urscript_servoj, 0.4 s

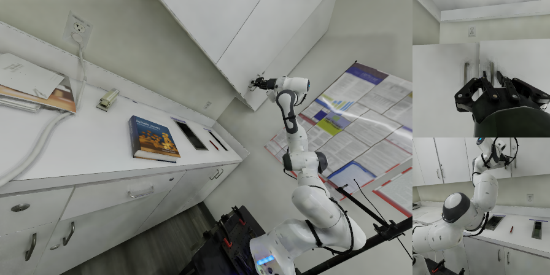R joints -72 79 127 -81 -108 116 19, 745 -282 590, 91 -14 -38, 15 99 -1, 37. Camera 241 692 357, 46 -84 -29, -60 -53 60
servoj([-1.2483, 1.3811, 2.2195, -1.4084, -1.8844, 2.0199, 0.3283])
rq_move(148)

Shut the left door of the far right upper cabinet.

servoj([-1.3833, 1.3955, 2.2990, -1.5876, -1.8298, 1.9474, 0.3833])
rq_move(129)
